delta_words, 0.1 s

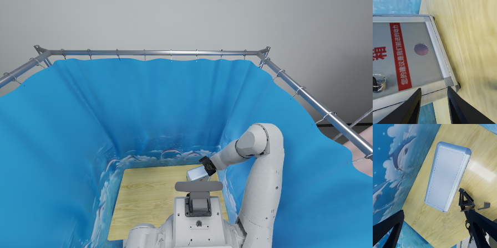R 177 1005 509, -15 92 35, 54 38 -75, 89. L 95 1370 424, 40 38 84, -17 93 -34, 37. Camera 1440, 2 72 69, 100 -3 0

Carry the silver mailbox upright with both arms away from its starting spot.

R right 0 L left 7 down 2 away 19 tipaway 0 close 1
